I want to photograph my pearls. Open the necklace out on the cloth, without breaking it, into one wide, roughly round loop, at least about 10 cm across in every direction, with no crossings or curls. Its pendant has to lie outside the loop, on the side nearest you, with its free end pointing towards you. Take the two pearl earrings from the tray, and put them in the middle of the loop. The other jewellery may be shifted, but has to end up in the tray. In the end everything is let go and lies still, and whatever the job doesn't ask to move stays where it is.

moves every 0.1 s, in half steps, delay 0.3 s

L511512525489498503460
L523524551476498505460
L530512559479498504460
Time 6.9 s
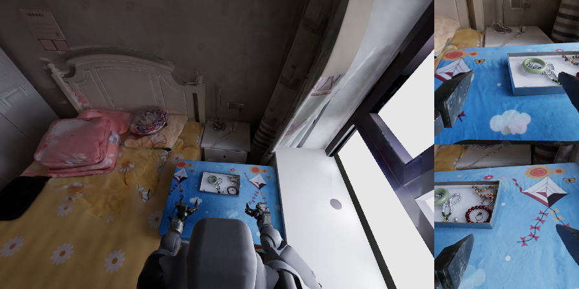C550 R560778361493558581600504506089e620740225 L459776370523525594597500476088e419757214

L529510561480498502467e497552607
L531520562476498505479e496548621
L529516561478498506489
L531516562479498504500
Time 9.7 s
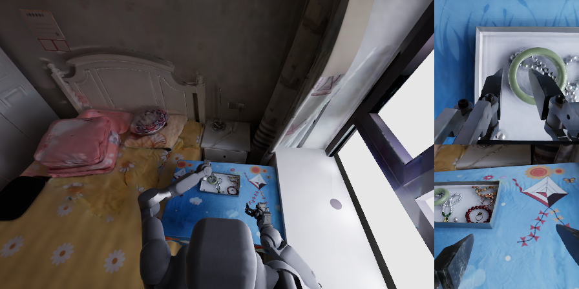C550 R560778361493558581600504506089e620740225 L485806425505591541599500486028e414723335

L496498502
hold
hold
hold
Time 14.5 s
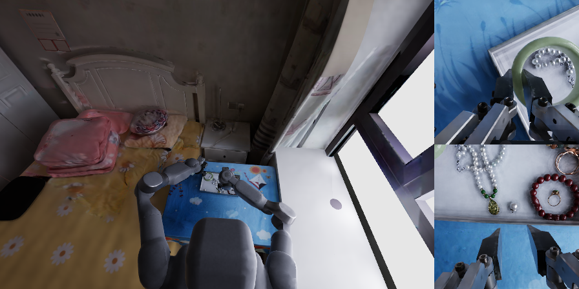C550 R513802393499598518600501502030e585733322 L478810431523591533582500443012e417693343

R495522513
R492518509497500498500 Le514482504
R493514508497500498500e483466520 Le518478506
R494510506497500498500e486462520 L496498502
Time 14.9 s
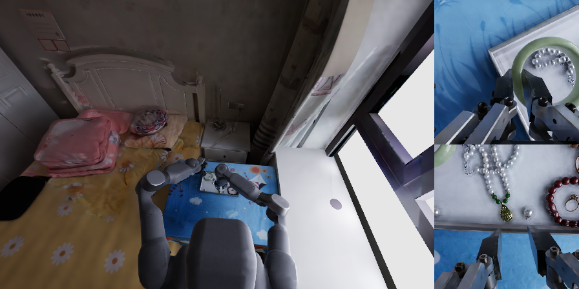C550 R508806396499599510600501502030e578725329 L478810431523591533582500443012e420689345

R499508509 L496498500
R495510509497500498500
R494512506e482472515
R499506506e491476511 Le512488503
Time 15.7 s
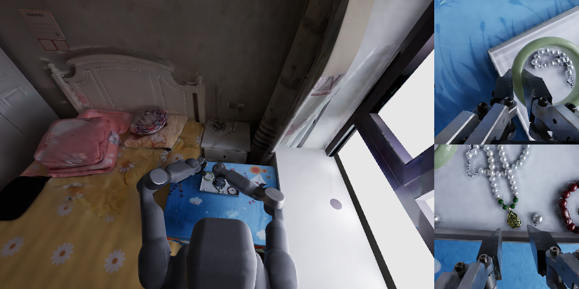C550 R506811398500600507600500502030e573717334 L478810432523591534582500443012e422686345

hold
R498506499
R499512497
R501514498
R504516498e498480508
R503516499e498476508
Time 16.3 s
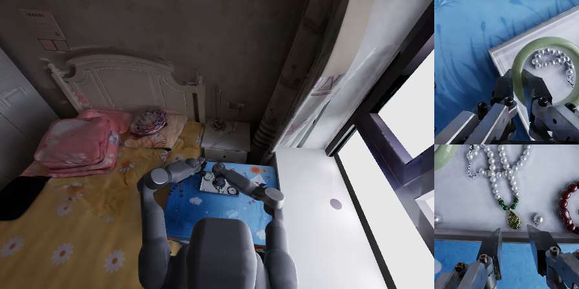C550 R506811398500600507600500501030e573716334 L478810431523591534582500443012e423685345

R510510503
R504512500
R501514498
R501516498
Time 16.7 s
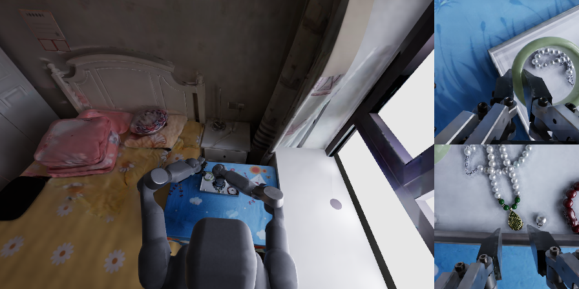C550 R506814398500600506600500501030e572715335 L478810431523591534582500443012e423685345

R501516498
R501516498
R502514497e496494502
R504516498e496494502
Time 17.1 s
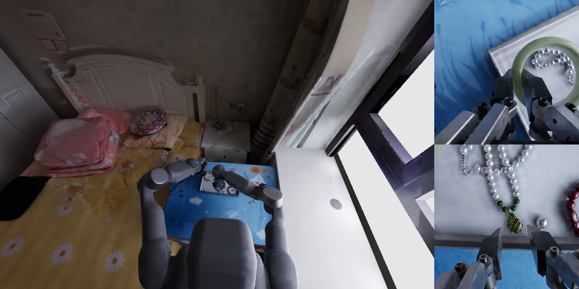C550 R506816398500600507600500501030e572715335 L478810431523591534582500443012e423685345

R504514500
R503512502
R501514498
R501514498
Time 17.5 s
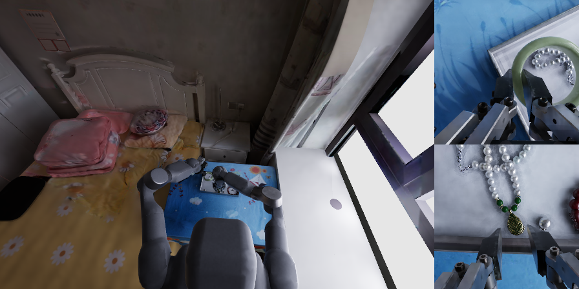C550 R506819397500600507600500501030e571715335 L478810431523591534582500443012e423685345

R501514498
R503512499
R503512499
R501512498
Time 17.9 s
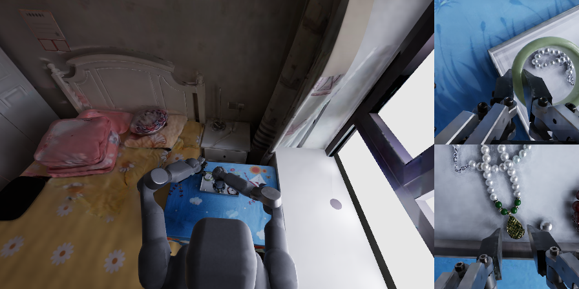C550 R506821398500600507600500501030e571716335 L478810431523591534582500443012e423685345

R501512498
R500500500
R500500500
hold
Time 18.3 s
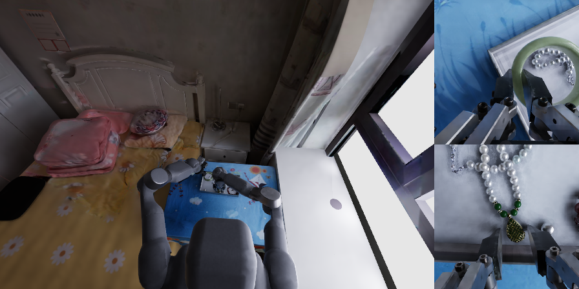C550 R506822398500600507600500501030e570716335 L478810431523591534582500443012e423685345

hold
hold
R502500497
R503500495
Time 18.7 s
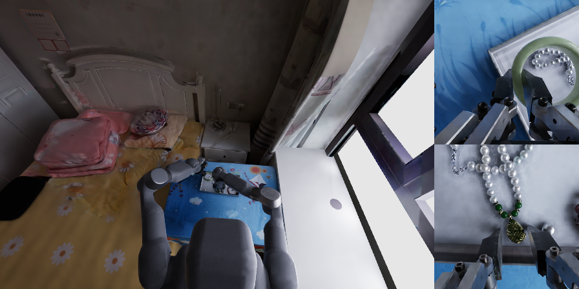C550 R506822398500600507600500501030e570716335 L478810431523591534582500443012e423685345

R503500495500500500495
R504502498500500500495
R503502499500500500495
R503502499500500500495
R503500499500500500495
R503500499500500500495
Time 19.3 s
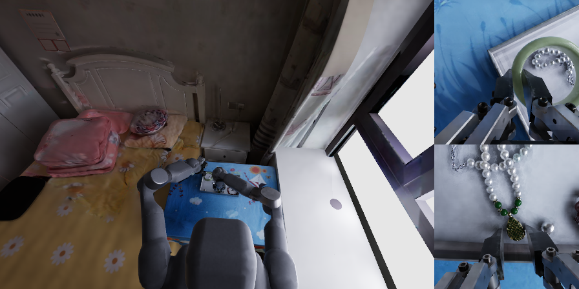C550 R506822397500600507600500502025e570716335 L478810431523591534582500443012e423685345

R503500499500500500495
R502500501500500500495
R502500501500500500495
R502500501500500500495
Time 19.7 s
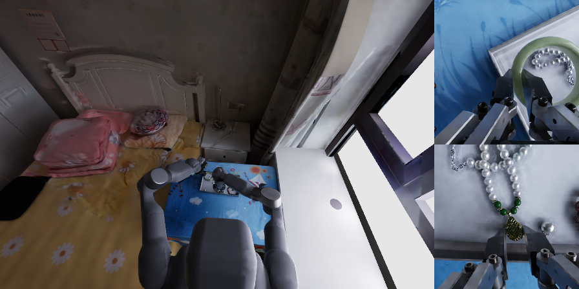C550 R506822397500600507600500502020e571716335 L478810431523591534582500443012e423685345

R500500500500500500495
R501472503500500500508
R500444507
R500452512
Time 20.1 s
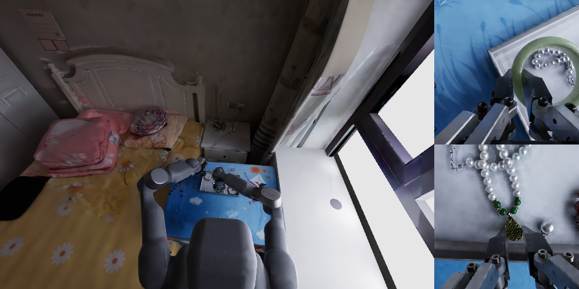C550 R506822397500600507600500502019e571716335 L478810431523591534582500443012e423685345

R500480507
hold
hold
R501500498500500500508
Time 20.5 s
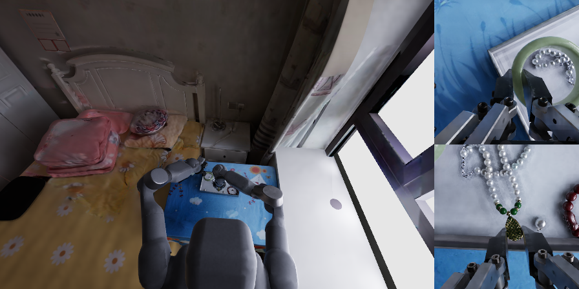C550 R506815398500600507600500502018e572713335 L478810431523591534582500443012e423685345

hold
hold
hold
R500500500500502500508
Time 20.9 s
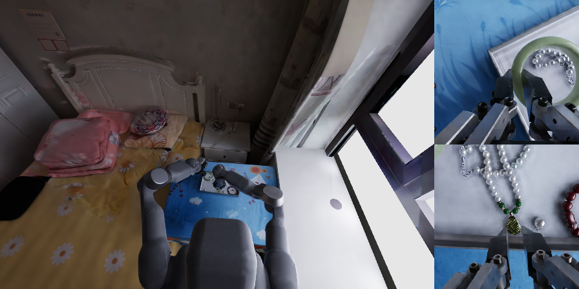C550 R506815398500600507600500502017e572713335 L478810431523591534582500443012e423685345

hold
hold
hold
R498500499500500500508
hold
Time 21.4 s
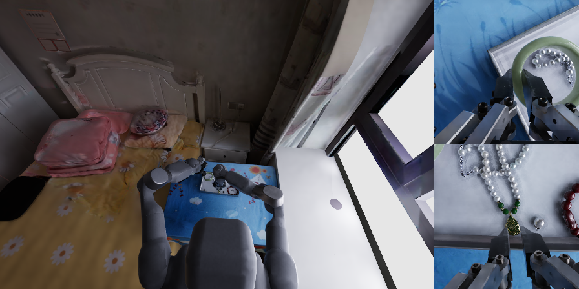C550 R507815398500600507600500501015e572713335 L478810431523591534582500443012e423685345

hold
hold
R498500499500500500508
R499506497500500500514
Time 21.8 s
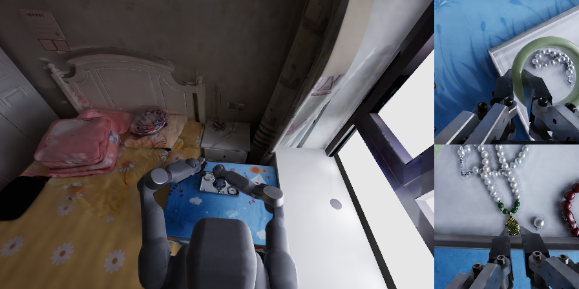C550 R507815398500600507600500501013e572713335 L478810431523591534582500443012e423685345

R499512495500502500514
R499516495500502500511
R500516496
R499516497
R500516500
R500518500
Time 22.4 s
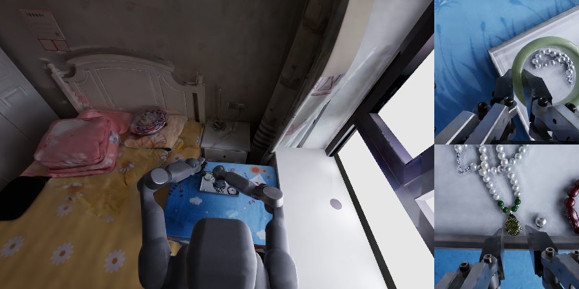C550 R506817397500600507600500500026e572714335 L478810431523591534582500443012e423685345

R502518501
R502514501
R500510500
R500510500
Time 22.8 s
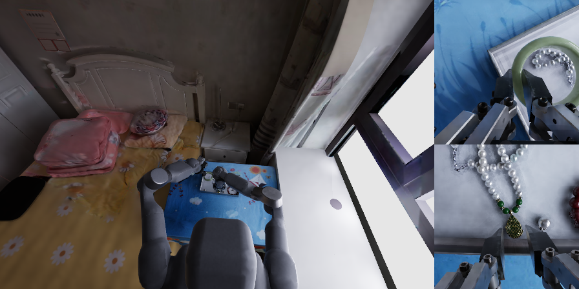C550 R506820397500600507600500500026e572716335 L478810431523591534582500443012e423685345

R500508500
R502504501
hold
hold
